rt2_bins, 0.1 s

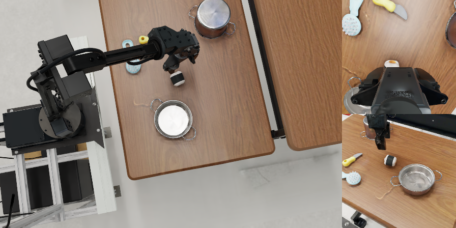R 315 89 82, -1 0 -100, 93 36 -1, 51. Camera 245 -146 895, 3 13 -99, 98 -19 0

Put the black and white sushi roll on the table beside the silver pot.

0 126 122 126 128 127 123 0
